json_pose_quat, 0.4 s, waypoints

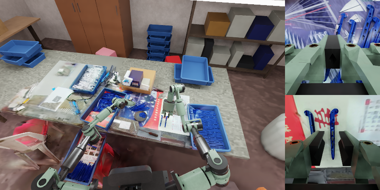R 566 -302 59, -9 4 -100, -35 -94 0, 21. L 779 -10 21, 47 -45 -76, -69 -72 0, 0. Camera -127 -47 1181, 65 -4 -76, -9 -100 -3
{"right": {"position": [0.566, -0.302, 0.059], "rotation": [0.010, -0.983, 0.178, 0.047], "gripper": 0.021}, "left": {"position": [0.779, -0.010, 0.021], "rotation": [0.128, 0.870, -0.352, 0.321], "gripper": 0.000}}

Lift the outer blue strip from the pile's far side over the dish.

{"right": {"rotation": [0.011, -0.983, 0.177, 0.047], "gripper": 0.022}, "left": {"position": [0.781, -0.008, 0.019], "rotation": [0.127, 0.872, -0.354, 0.314]}}
